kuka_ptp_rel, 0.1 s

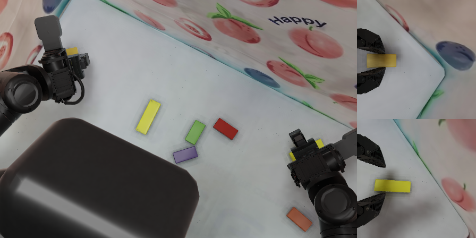R joints -2 -42 30 -96 -102 20 -55, 372 -284 59, 30 -4 -95, -54 -83 -14, 55. L joints 22 23 -2 -106 69 28 56, 303 350 47, 35 30 -89, 65 -76 0, 29. Camera 123 -61 1168, 15 8 -99, 47 -88 0

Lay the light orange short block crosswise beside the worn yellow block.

R: PTP_REL {A1 -0.43, A2 0.30, A3 0.01, A4 0.61, A5 -0.19, A6 0.06, A7 -0.68}
R: GRIP(55.3)
L: GRIP(17.7)
